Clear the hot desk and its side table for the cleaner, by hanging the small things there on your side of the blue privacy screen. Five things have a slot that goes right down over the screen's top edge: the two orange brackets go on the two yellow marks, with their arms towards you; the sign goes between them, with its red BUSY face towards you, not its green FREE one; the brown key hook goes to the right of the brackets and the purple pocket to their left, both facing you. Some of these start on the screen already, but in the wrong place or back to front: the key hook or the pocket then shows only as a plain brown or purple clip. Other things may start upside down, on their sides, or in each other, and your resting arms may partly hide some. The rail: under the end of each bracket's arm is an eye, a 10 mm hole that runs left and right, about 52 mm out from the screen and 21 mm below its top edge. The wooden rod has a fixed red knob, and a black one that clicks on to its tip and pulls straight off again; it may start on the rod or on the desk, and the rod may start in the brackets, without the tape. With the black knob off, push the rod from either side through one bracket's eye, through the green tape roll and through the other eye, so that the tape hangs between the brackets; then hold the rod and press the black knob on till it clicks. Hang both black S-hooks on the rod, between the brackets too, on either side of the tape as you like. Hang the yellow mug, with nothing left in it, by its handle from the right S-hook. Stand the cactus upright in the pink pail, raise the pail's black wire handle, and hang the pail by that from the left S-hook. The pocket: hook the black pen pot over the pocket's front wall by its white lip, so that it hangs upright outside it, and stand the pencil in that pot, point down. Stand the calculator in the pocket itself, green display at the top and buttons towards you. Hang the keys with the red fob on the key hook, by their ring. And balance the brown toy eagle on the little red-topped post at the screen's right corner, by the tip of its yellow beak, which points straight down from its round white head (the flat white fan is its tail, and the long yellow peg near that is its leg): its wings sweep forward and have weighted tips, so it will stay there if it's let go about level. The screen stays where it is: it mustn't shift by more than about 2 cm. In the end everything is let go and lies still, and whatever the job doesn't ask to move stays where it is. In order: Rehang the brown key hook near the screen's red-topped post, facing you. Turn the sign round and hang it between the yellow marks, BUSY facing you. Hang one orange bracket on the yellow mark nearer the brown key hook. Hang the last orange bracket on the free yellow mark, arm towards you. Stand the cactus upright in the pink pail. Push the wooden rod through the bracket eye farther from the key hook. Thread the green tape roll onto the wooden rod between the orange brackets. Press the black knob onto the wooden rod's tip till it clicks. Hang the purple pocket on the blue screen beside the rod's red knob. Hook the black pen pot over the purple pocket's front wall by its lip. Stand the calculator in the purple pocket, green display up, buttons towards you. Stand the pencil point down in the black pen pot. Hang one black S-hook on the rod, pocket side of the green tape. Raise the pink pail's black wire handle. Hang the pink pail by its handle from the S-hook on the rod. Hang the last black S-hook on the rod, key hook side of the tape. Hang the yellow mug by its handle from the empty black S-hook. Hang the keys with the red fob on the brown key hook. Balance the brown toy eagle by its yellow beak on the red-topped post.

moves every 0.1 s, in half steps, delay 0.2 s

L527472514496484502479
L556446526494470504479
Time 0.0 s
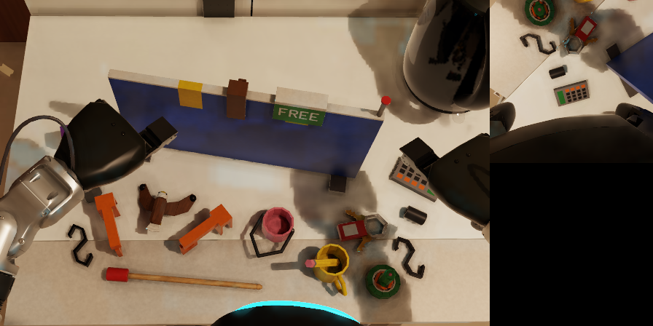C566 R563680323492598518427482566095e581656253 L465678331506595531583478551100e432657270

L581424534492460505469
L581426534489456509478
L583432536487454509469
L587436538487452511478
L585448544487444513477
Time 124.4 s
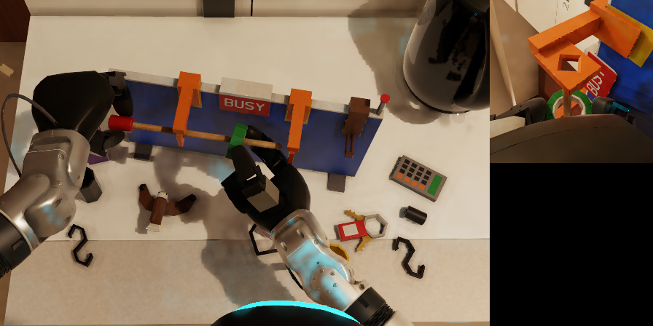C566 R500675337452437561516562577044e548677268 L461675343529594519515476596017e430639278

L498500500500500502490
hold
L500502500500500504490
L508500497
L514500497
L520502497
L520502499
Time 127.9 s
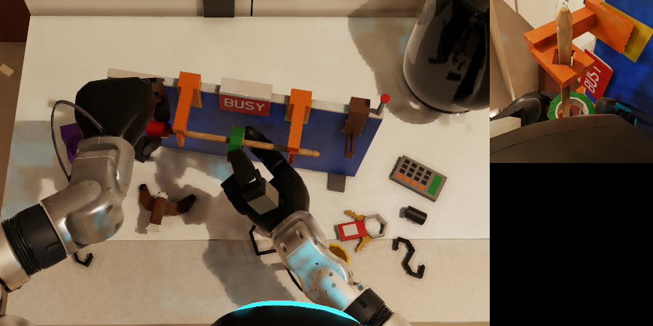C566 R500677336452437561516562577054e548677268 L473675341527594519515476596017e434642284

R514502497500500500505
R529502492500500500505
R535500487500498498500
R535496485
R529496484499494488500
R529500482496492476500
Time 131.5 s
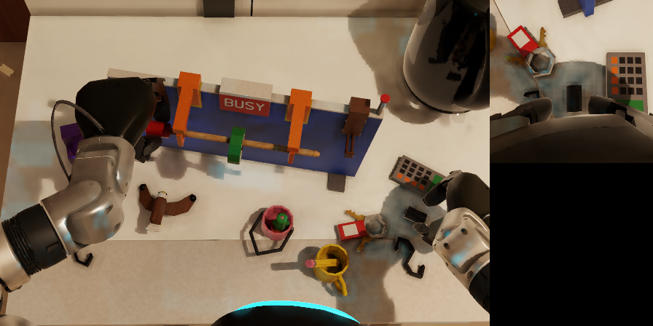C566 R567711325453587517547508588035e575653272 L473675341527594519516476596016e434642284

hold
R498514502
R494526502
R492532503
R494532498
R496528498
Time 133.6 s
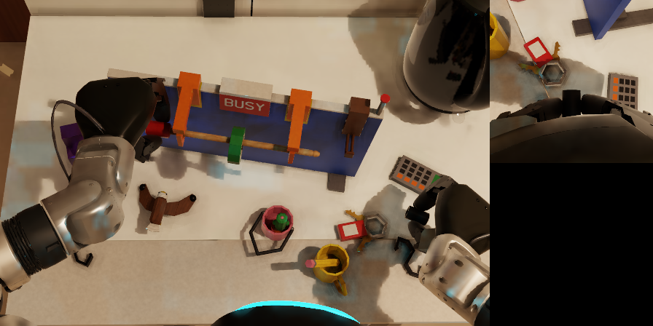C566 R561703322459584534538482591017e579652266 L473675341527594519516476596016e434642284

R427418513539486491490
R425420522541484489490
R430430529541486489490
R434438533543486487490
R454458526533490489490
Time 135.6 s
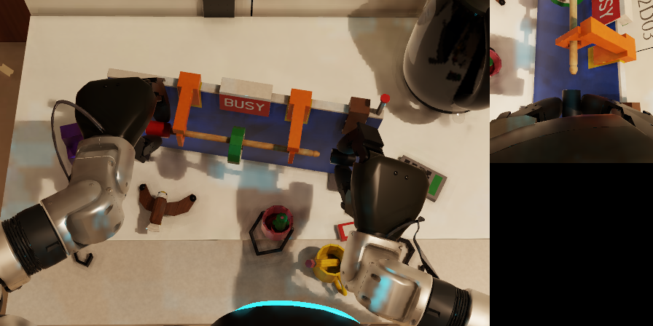C566 R533678332459562567511430571017e569660273 L473675341527594519516476596016e434642284

hold
hold
hold
hold
R498498498
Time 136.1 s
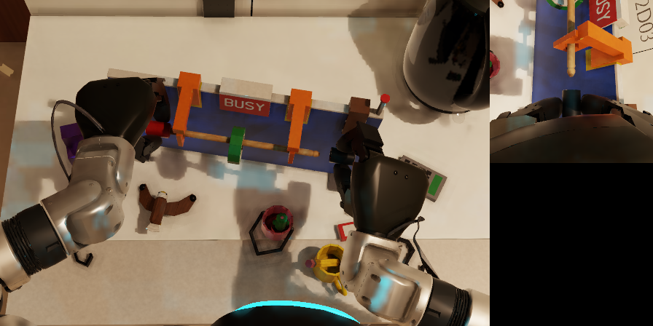C566 R532677332459561568511430570017e569660273 L473675341527594519516476596016e434642284

R498496498500496502490
R498496496
R496498496500494502490
R490498497
R484500499
R482500501
R484500503
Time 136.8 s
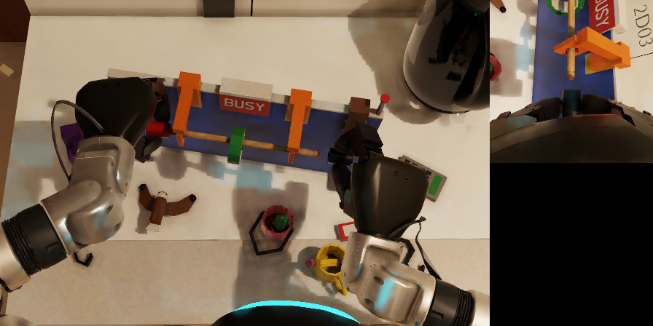C566 R531676331456560567511430570017e570660273 L473675341527594519516476596016e434642284

R486500505e482516503
R486502505e482516503
R486498507
R484500505
R490500505
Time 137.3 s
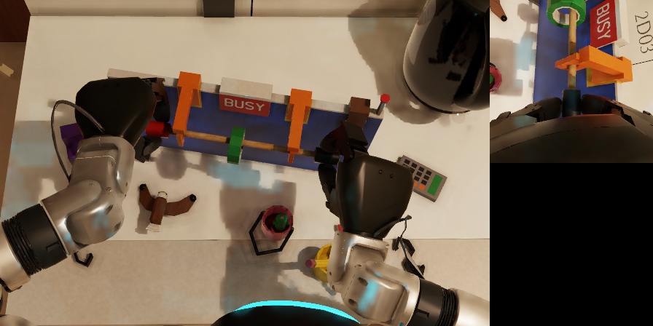C566 R527676332456560566510430570017e566663275 L473675341527594519516476596016e434642284

R490500503
R484500503
R484500503
R490500503
R494500502
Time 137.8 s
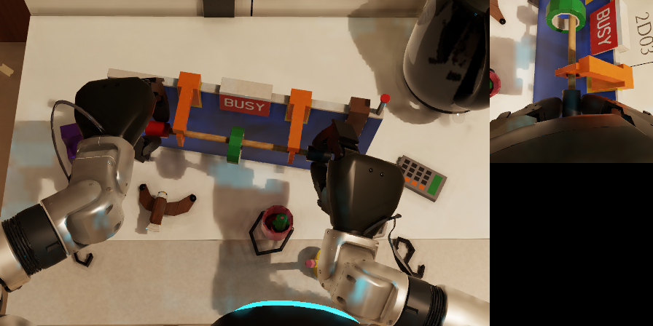C566 R525677332457561567511430570017e564664276 L473675341526594520515476596016e434642284

R498500500
R502500500
hold
hold
hold
hold
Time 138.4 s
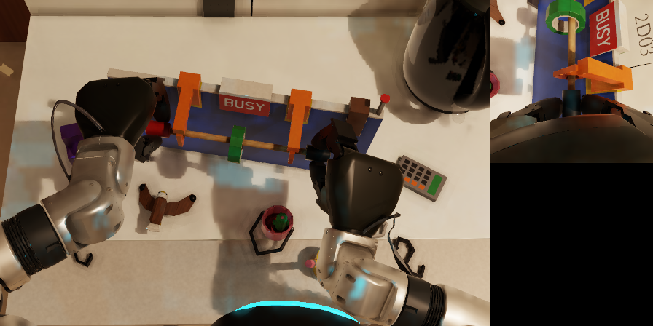C566 R525676333457560567511430570017e564664276 L473675341527594520516476596016e434642284

R500500500500500500518 L498500500500502500518
R500500500500500500518 L498500500500502500518
R500500500500500500514 L500502500500502500513
R500500500500500500509 L494502500500498500509
R500500500500500500507 L494502500500498500507
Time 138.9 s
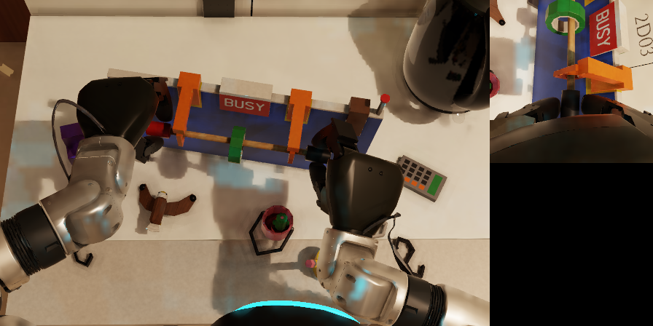C566 R525676333456560567510430570022e564664276 L474675341528594519517475595021e434642284

R500500500500500500506 L496502500500498500506
R500500500500500500506 L496500502500498500505
R500500500500500500506 L498498500500498500505
R509486485500500500505 L496480498500500500505
R520474470500500500505 L494460494500500500505
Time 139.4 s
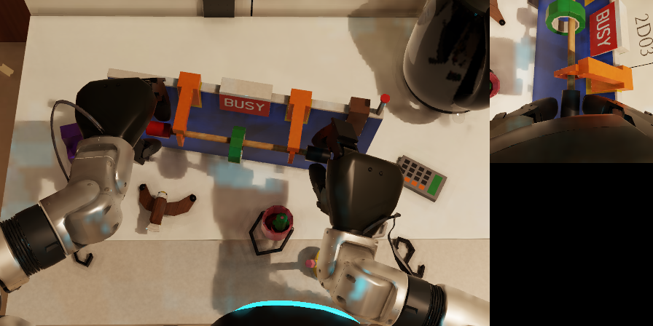C566 R525676333456560567510430570024e565663275 L473675341527594519516476596023e434642283

R528466452493488511505 L475452482494492498507
R532466443486474521505 L458456471486482495507
R531474435480462532500 L429498483482474495509
R531482432481458538500 L408540501479470494509
R525488432483458539500 L403574523481472493509
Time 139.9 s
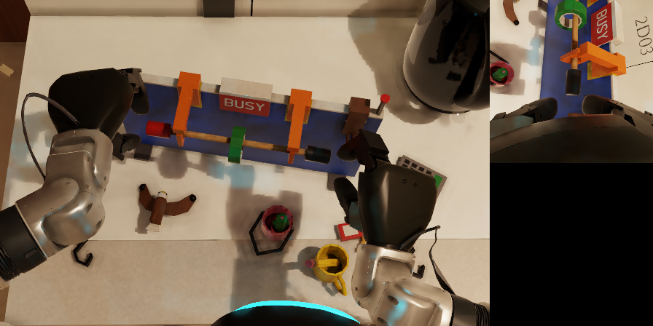C566 R534671323447562558508435576024e575656266 L464667338525595518507480598025e431638280

R519490436485458539500 L406582537484474495508
R528492442489460537500 L419586548486478497507
R536498441487462537500 L423592550486478499506
R545502432485462539500 L435588547486480501505
R553502426485460541500 L445580544488480501505
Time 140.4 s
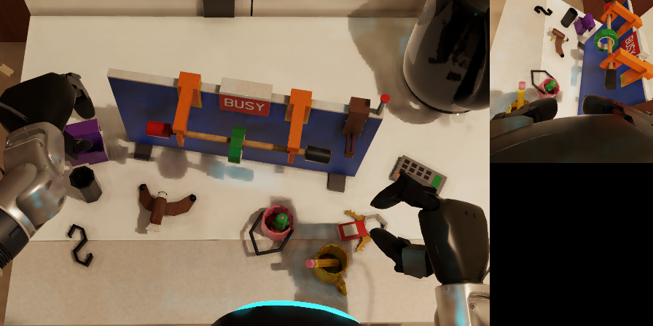C566 R541673309422554533500448585024e585639248 L448683345526596512488491599029e432642280

R553502432485464535500 L461564537490480503505
R550502442486470529500 L472554530490482503505
R534498469491486519500 L481530515492490505505
R521500488497498510500 L490516503494496502505
R512500499 L492502497496500504505
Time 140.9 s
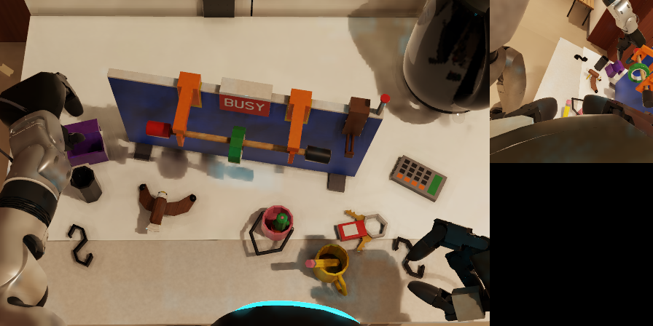C566 R550674295406535503486455588024e585633244 L441698354527596508475499597030e442651288

R512502501 L500502498498502502505
R512504501496506500500 L500502498498502502505
R512504503496506500500 L502502500498502502505
R508502503 L500500500498502502505
R506500502 L500500500498500500505
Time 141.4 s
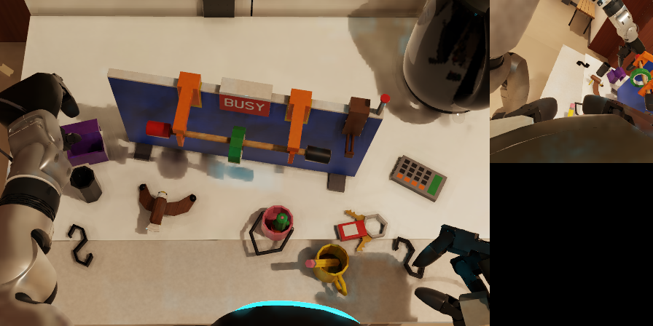C566 R551673294405532502487455589024e585634244 L440699354526596507474500597030e444652290

hold
hold
hold
hold
L506516502
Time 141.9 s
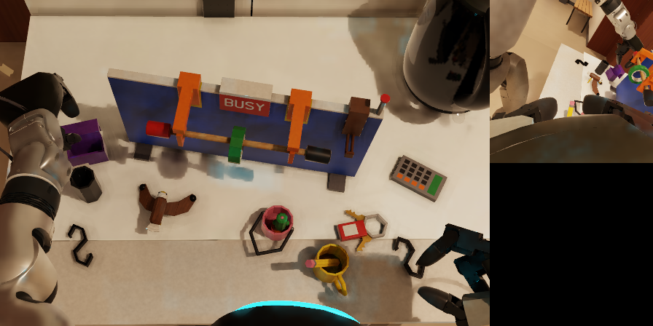C566 R552673294405532503488456589024e585634244 L440699354525597506474500597030e444652290

L508532503
L504536504
L494530502
L496518502502500504476
L492506501502500504476
L496500500502500502484
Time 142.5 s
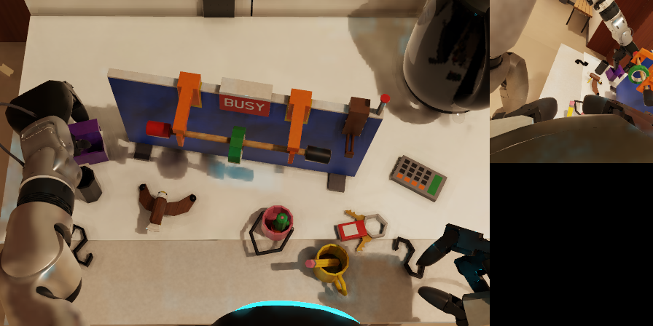C566 R552673294405532503488456589024e585634244 L442705355526596506474501597029e449655292

L496498500500500502492
L496500500500500502492
L492500499500500502492
L490472501
L486442503500506502490
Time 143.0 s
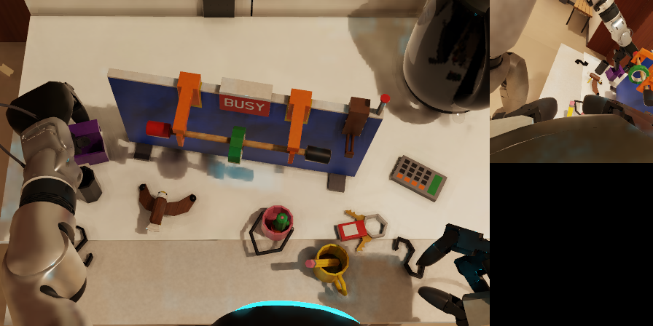C566 R552673294405532503488456589024e585634244 L441706355526596506474501596020e449654292

L484412505498512500490
L484394507498516498490
L491376509500518498490
L497370508498520498490
L513366507498522498490
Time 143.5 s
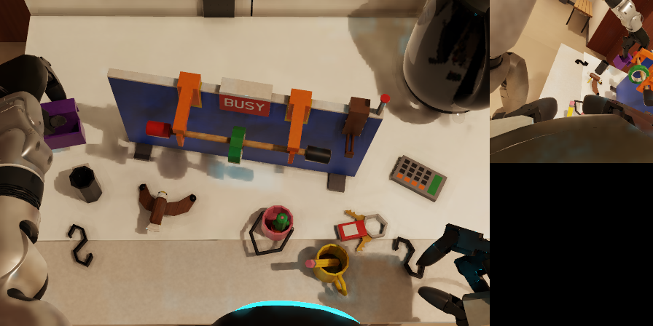C566 R552673294405532503488456589024e585634244 L436689356525597506479500598020e442646290

L521364506498520498490
L536368501498520500490
L554374502498522500490
L584406498498524500490
L606436494498526500490
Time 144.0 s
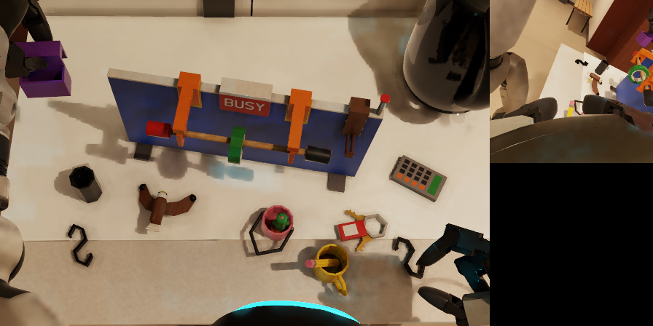C566 R552673294405532503488456589024e585634244 L441654359526597502496499600020e441632291

L612490492496524500490
L606526492498524500490
L578542492500518498490
L554536496502512496490
L534516499504506496490
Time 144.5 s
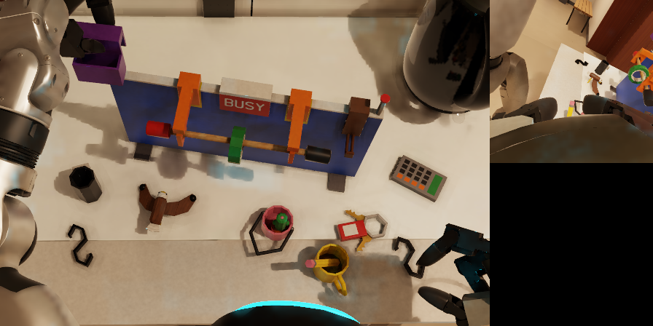C566 R552673294405532503488456589024e585634244 L461652357524597495514502599020e444629293

L520500501504504496490
L512492501
L508492501
L506492502
L506492502
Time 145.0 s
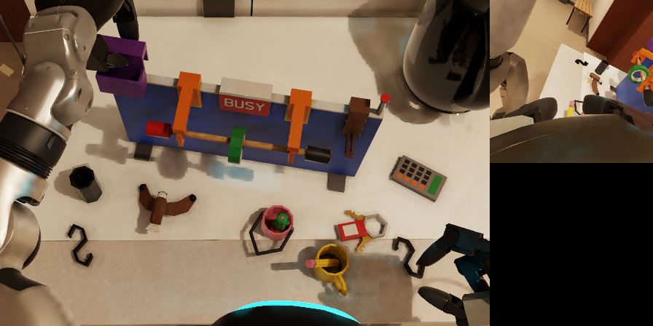C566 R552673294405532503488456589024e585634244 L464655357523597495515501599020e444631294

L506494502
L504498502
hold
hold
hold
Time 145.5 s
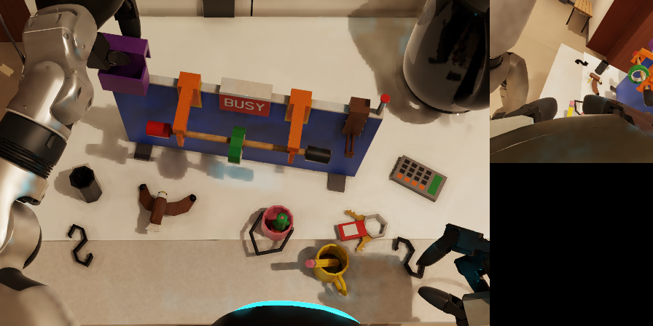C566 R552673294405532503488456589024e585634244 L465654357525597496516500599020e445632294

hold
L504500500498500498490
L504500500496500496490
L504502500
L502502500
L502506500
L502514500
